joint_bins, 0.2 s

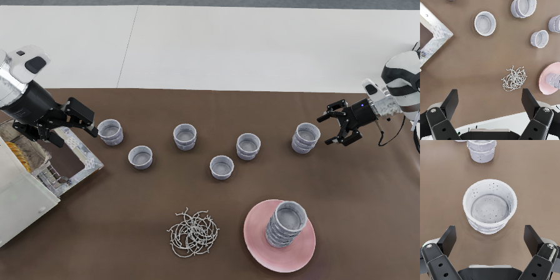R joints -2 37 -14 -87 53 101 -126, 674 -367 77, -4 71 -70, 100 4 -1, 88. L joints -13 -14 5 -120 -20 109 -3, 492 298 291, 2 -34 -94, 7 -94 34, 88. Camera 151 16 792, 56 -2 -83, 0 -100 2

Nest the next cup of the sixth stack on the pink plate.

131 126 130 124 129 133 129 255 128 128 128 128 128 128 128 254
